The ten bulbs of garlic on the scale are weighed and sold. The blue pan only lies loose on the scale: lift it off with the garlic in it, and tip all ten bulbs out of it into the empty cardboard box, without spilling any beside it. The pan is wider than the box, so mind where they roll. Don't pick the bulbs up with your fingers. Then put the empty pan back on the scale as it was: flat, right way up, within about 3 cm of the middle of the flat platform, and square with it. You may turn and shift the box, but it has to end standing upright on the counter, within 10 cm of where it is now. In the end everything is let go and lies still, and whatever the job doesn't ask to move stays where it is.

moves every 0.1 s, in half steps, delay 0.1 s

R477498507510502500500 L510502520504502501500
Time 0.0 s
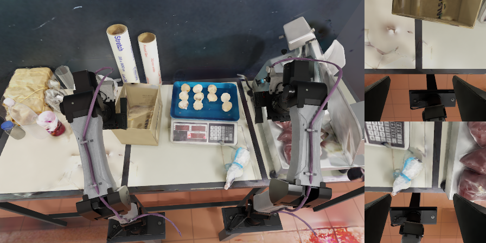C557 R576663356498588547600498509087 L439664349498589546600499507087

R455494513520504500500 L520504540510506500500
R413484522539508502500 L536508578517510501500
R389470521555514504500 L549514600521512499500
R377466519561522506500 L558518612522514497500
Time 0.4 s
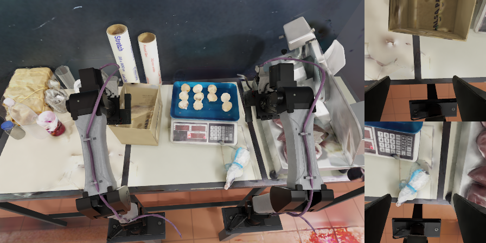C557 R562663362495578562599496513087 L443665360500583556600500500087

R384472520560528508500 L559520611522512497500
R393478524560534508500 L559518608524512498500
R403478529561536506500 L559516608524512498500
R431476525552536504500 L549516588518510499500
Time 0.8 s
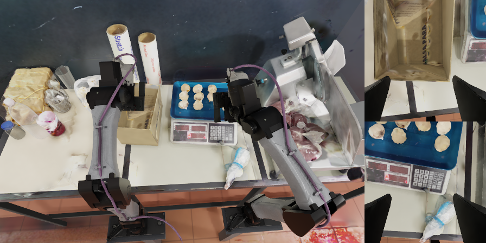C557 R535661367493553585599497510087 L453667380506573568600500491087

R460474520543534503500 L538516569513508500500
R495480514527530501500 L521510539506504499500
R510492507513522500500 L511502518
R515494504507516500500 L507496508
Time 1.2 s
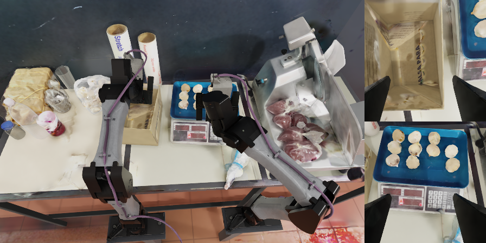C557 R529658369502538592600496500087 L457670388509570571599500488087

R509490502506510502500 L505492506
R504492501505508504500 L505492506
R502492501505506504500 L505492506
R500494500505504504500 L505492506
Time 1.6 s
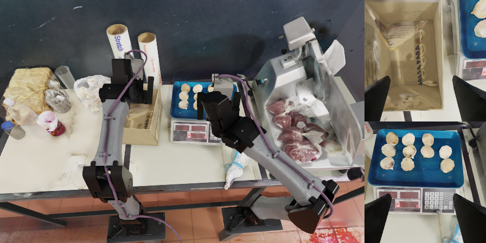C557 R530658370505537593600497496087 L458670388509570571599499487087

L502492507
L501494506
L499492504
L499492502
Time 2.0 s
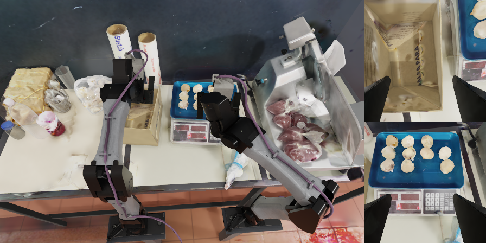C557 R530658370506536593600497494087 L458670389509570571599499488087

L499492502
L499492502
L500492500
L500496500
hold
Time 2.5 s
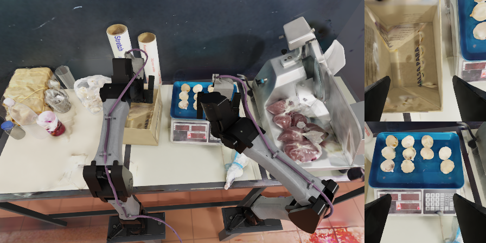C557 R530658370506536593600497495087 L458669389509569571599500488087

hold
hold
hold
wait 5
L512518504493500502461
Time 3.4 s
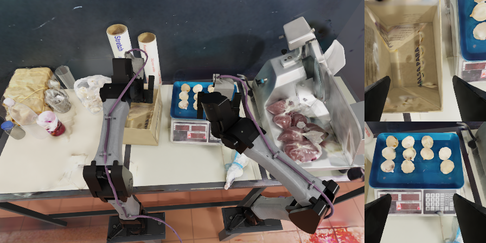C557 R530657370506535593600498495087 L458669389509569572599500488087

L525538507486500502461
L545574514475498503478
L554606518464496505500
L545616517466496505500
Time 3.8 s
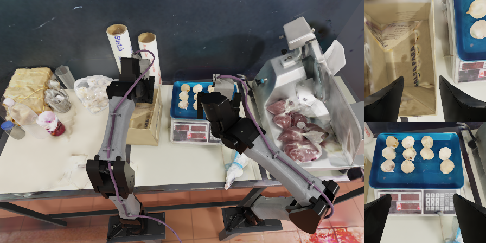C557 R530657370506535593600498495087 L465678391509576564599500486049

L529612515475494503500
L507600508486494502500
L500608500489494502500
L499604492486496502500
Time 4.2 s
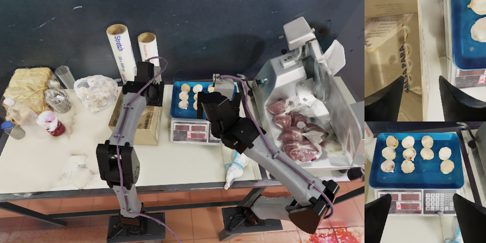C557 R530657370506535593600498495087 L469691396508579561599500487049

L500590487486498502500
L500562487489498502500
L498546486489498502500
L498536486489498502500
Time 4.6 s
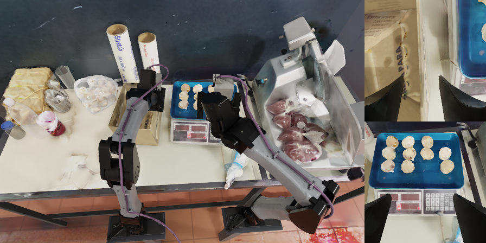C557 R530657370506535593600498495087 L469698396507580559599500488049

L498534486490500500500
L498534486490500500500
L498534486490500500500
L498528489492500501500
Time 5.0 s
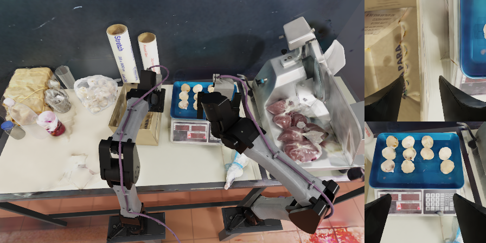C557 R530657370506536593600498495087 L469700395507581558599500488049

L499520494
L500510497
L500504497
hold
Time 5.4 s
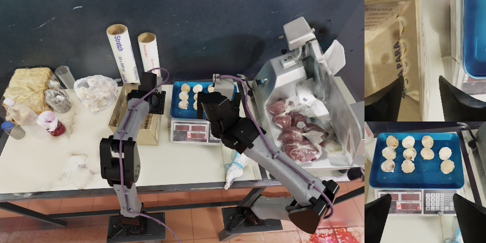C557 R530657370506536593600498495087 L469702394506582556599500488049

hold
hold
hold
L500498500500500500460
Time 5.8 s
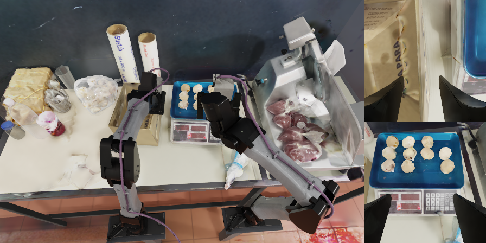C557 R530657370506536593600498495087 L469703394506583556599500488049

L500498500500500500460
L500498500500500500470
L500498500500500500492
L499498502500500500494
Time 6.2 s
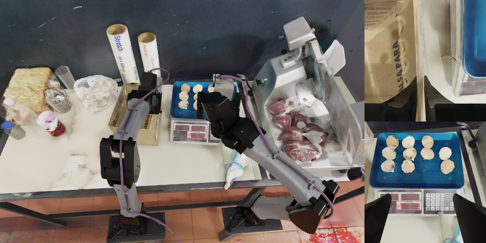C557 R530657370506536593600498495087 L469703394507583556599500488008

L499498502500500500494
L499498502500500500494
L498490503500498500494
L498480506500494500494
L495478516500482500494
L493474532504472501494
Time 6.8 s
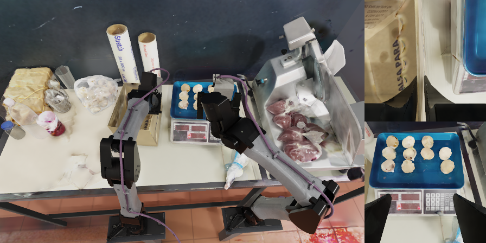C557 R530657370506536593600498495087 L469703393506584554599500489008

L490476543507462500494
L488476546509456502494
L482476547509452502494
L479474547509452504494
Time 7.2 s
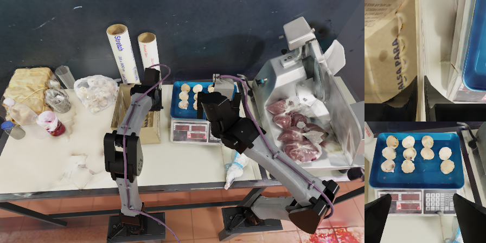C557 R530657370506536593600498495087 L469703398497585553600499507008

L478480546509454504494
L478484541511458506494
L480490533511468506494
L483496525509478504494
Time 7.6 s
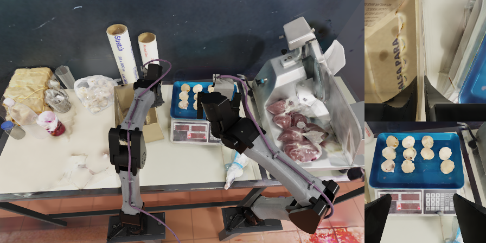C557 R530657370506536593600498495087 L467703403486585552597500526008

L487496517506486505494
L489496517506490505494
L491496516506492505494
L491496516505494504494
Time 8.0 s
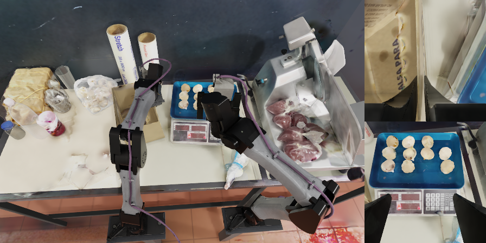C557 R530657370506536593600498495087 L466703403484584552595500530008

L492496514505494504494
L492496514505494504494
L492496511505496504494
L493496510
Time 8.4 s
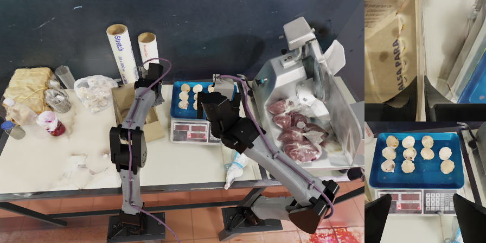C557 R530657370506536593600498495087 L466703404482583552595500532008

L495498506
L498498503
hold
hold
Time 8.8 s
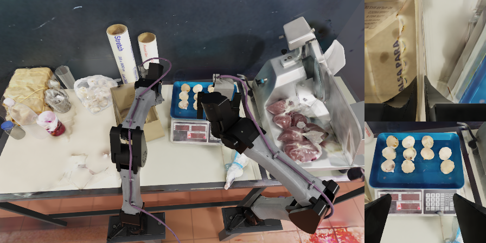C557 R530657370506536593600498495087 L465703405481583553594501533008

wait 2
L500498500500500500532
L500498500500500500532
L501498498500502500523
L504496498
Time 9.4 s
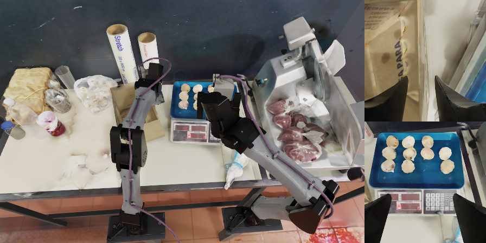C557 R530657370506536593600498495087 L465703406480582553594502533038

L504498498
L504498498
L504498498
R502510501499506512460 L506476495500504500500
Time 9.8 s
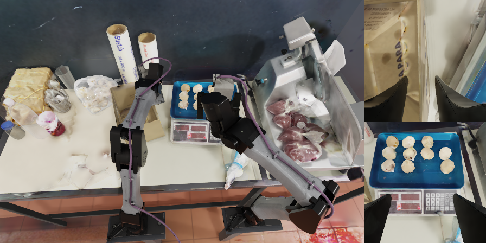C557 R530657370506536593600498495087 L464703406480582553594502533038

R506522502499512522460 L509454492500508503500
R512544501497524543467 L514416488506518509500
R516556499498532562490 L521390483509528514500
R520562500499540574494 L531398469513542523500
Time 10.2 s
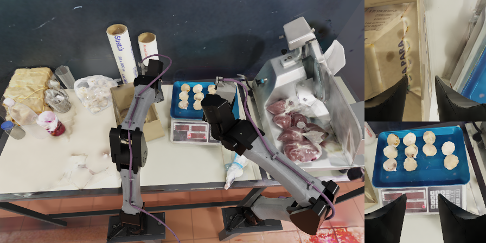C557 R531664369507538592599512487039 L466695404480582554596506527038

R519562502499544580500 L534406458520550530500
R518564503498544582500 L536426442521558539500
R518564503498546584500 L535452428518562546500
R518564503498546584500 L535476424514568551500
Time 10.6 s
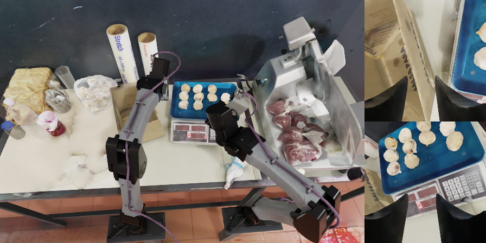C557 R533674369511542590586542470039 L472684400486573567599515504038

R516562505498546584500 L535490421513570555500
R516560505498544582500 L535494421515572557500
R516560505498544579500 L538494421516572558500
R515560507499542577500 L537498425516572558500
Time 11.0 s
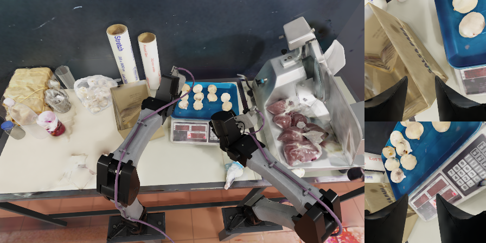C557 R536686368513549586551571452039 L481682388498561579585543468038

R516560509499540574500 L537504428516574558500
R517560513498538569500 L538516434518576556500
R518560519496536565500 L540524438518578556500
R515560537496526548500 L541542446516578555500
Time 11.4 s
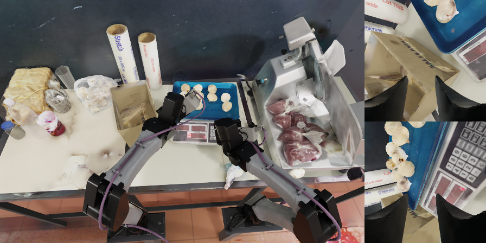C557 R538695370511552585513584447039 L487684379512553584554567449038

R513564553494518531500 L541556453516580555500
R509562547492508514500 L536580470514578554500
R509554537491504506500 L535596484514578551500
R508536519492502501500 L529592512508560539500
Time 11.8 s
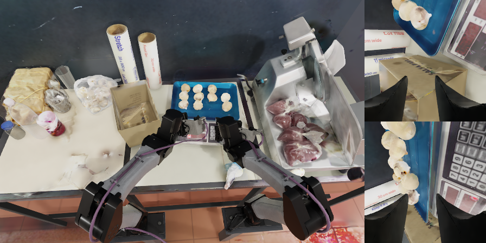C557 R539702379510553584498585447039 L492693376530550581515582445038

R508526509493502500500 L523588535502542527500
R506516505 L516578538496526515500
R509514504 L511566528494518508500
R509514504 L509540512495512504500
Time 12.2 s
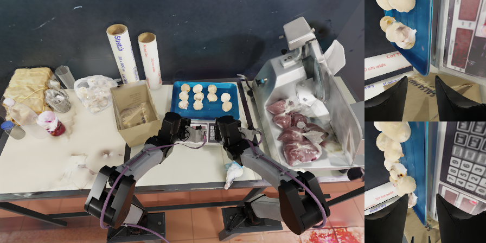C557 R538703379509554583498584445039 L494703383535551578498584446038

R509514504 L507522500494508501500
R508510503 L506508495497506498500
R506506502 L506506495497506498500
L504506495497506498500
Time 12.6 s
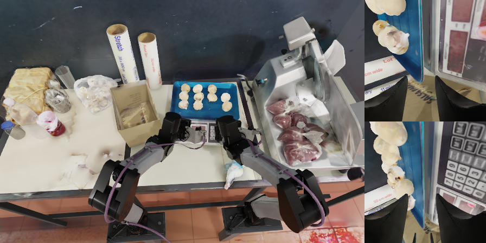C557 R540705380510556582498583444039 L494706384536553577495583445038

L504504495497504498500
L504504495
L504504495
L501504496
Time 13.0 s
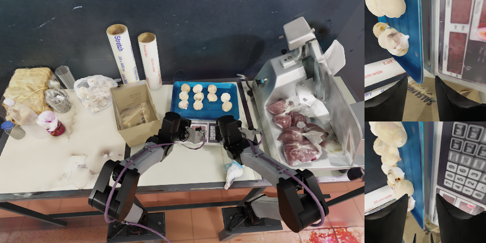C557 R540705380511556582498583444039 L495706384538553576494583445038

L500504497
hold
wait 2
R500504507 L499504504
R500508513 L500508513
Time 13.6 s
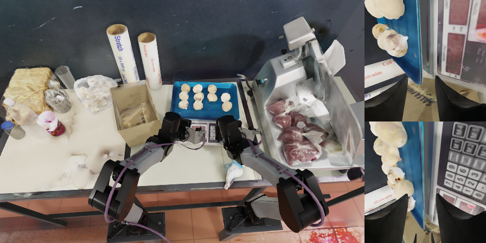C557 R540705380511556582498583444039 L495706384539553575494583444038

R502516524 L499514527
R500516530 L504516538
R499512524 L506500538
R497506523500498500489 L509490534507502498490
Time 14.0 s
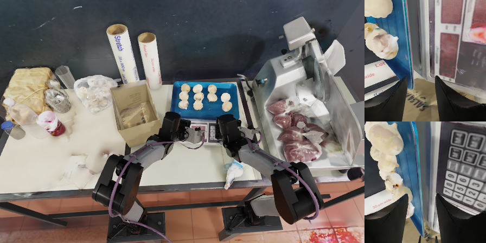C557 R541710383512557581497582443039 L494712386537556574494581441038

R496496525503498500489 L509488534508502496490
R495496526503498500493 L507494533507502498494
R494492528 L507496530506502499500
R493486525506496499500 L508492526506502499500
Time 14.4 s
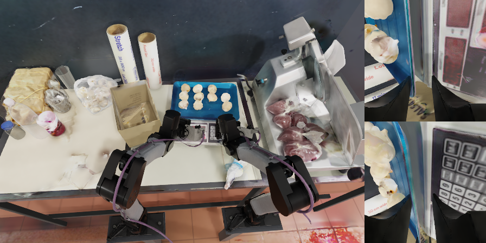C557 R541713386512558581497581442028 L494713389538556574495581441029

R495486524506496499490 L508488529508502499490
R495486524506496499490 L508488529508502499490
R495490524503498500494 L507492528507502500494
R494492518 L506494525
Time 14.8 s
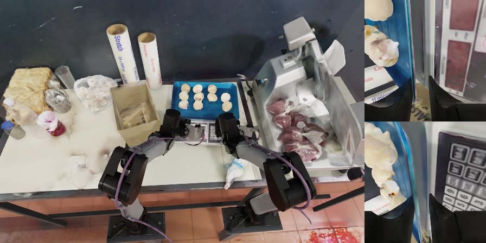C557 R541713388511557582497582443019 L495713391538555574495581442021

R495488514 L506494525
R494486511 L507494523
R494486511 L506494525
R494486511 L506494525
R494486511 L507494523
R494486511 L506494525
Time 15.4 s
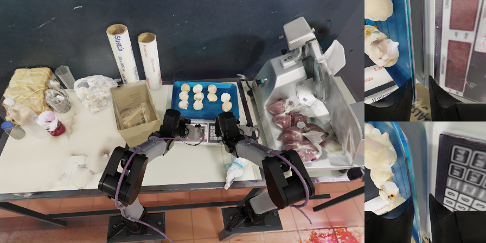C557 R541713389511557581498582443019 L495713391538555574495581442021

R494488511 L506494525
R494488511 L507494523
R494486508 L505490519
R494482505 L505486514
R495480504 L506482509
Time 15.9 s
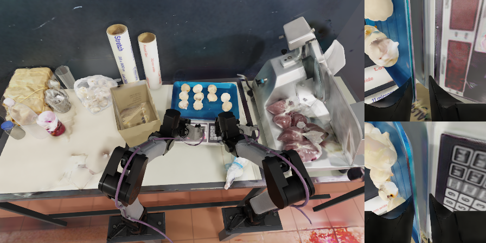C557 R541713389511557581498582443019 L495713391538555574495581442021

R496482499 L504480505
R496484495 L504476501
R495482496 L504476501
R495480496504500501494 L504476501506502499493
